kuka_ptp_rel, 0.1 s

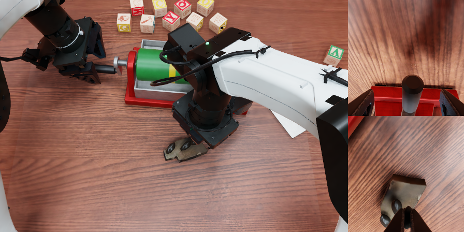R joints 36 108 72 -56 -9 84, 256 -42 57, -11 11 -99, -75 -66 1, 6. L joints -4 128 100 -63 22 -89, 417 158 56, -5 -37 -93, 100 -9 -2, 61. Camera -2 2 715, 42 0 -91, 0 -100 0

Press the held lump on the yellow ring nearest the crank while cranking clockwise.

R: PTP_REL {A1 0.06, A2 -0.02, A3 0.02, A4 0.09, A5 -0.14, A6 -0.19}
R: GRIP(0.3)
L: PTP_REL {A1 0.01, A2 0.06, A3 0.06, A4 -0.05, A5 0.01, A6 0.03}
L: GRIP(61.6)
